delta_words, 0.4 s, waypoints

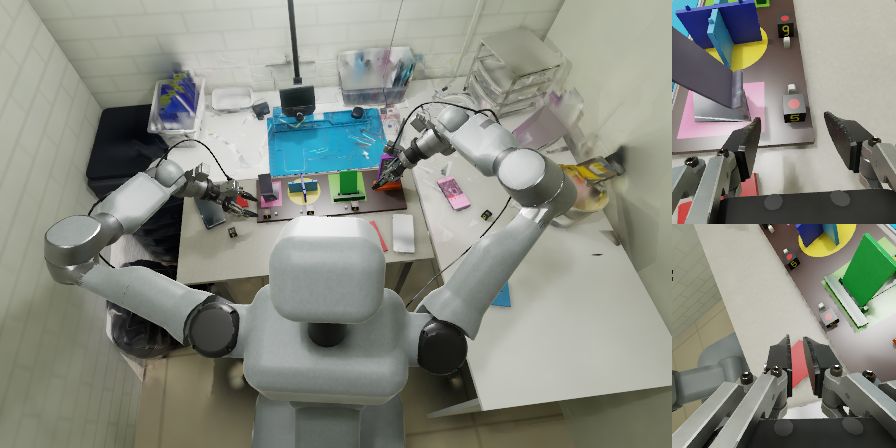R 134 959 687, -61 78 -14, 32 41 85, 15. L -253 1080 681, 71 70 8, 11 0 -99, 55. Camera 1140, 1 87 50, 100 -1 0

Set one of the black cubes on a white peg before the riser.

R right 0 tipaway 0 open 1 L right 29 down 32 near 1 close 13
